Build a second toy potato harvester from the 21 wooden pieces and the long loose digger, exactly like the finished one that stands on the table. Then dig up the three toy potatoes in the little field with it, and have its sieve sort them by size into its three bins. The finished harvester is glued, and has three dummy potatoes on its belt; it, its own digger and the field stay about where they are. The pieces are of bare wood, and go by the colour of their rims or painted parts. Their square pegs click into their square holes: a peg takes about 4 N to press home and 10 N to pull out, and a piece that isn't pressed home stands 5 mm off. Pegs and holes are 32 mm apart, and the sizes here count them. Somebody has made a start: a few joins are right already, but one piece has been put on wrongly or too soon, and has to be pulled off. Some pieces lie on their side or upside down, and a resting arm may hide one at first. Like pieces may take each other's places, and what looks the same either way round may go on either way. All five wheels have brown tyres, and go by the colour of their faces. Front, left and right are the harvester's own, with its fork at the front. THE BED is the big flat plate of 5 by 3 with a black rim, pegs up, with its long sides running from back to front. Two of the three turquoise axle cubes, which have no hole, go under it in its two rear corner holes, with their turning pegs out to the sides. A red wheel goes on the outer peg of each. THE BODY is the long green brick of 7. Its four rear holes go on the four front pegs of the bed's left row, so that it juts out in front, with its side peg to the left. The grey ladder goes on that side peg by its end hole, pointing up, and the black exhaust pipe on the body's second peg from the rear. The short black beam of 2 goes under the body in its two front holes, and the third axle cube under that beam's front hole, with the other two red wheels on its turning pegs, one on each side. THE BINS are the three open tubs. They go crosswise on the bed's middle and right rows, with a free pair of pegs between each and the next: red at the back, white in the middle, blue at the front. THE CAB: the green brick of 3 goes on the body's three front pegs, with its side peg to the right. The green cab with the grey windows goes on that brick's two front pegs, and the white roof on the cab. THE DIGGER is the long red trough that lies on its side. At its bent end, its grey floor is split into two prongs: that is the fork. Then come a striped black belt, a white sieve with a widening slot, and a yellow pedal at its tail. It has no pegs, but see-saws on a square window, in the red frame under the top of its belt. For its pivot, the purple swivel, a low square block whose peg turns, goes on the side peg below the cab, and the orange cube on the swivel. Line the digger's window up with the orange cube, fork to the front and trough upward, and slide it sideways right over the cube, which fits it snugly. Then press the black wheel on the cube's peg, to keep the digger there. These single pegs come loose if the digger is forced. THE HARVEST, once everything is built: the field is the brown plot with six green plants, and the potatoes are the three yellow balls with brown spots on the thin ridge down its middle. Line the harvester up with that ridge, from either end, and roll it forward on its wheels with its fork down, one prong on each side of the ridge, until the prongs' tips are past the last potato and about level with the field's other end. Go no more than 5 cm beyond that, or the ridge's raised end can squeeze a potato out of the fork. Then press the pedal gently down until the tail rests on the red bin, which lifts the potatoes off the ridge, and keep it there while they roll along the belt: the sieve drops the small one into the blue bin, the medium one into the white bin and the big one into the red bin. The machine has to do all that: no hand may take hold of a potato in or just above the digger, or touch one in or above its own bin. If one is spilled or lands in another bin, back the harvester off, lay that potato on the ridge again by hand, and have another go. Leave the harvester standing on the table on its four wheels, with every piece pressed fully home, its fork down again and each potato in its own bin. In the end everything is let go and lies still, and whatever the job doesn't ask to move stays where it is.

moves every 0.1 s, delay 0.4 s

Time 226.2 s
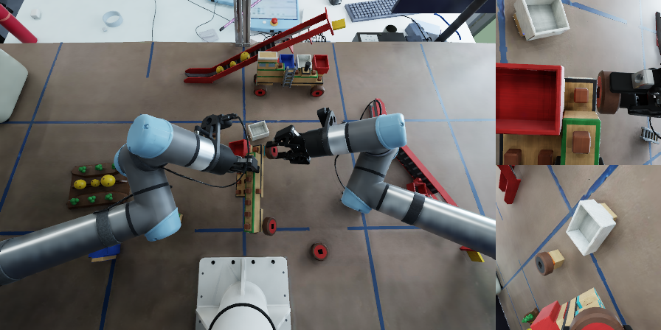C571 R519648312422562511553574459052 L506645297564577504577437488032

R498502500
R499502500
hold
hold
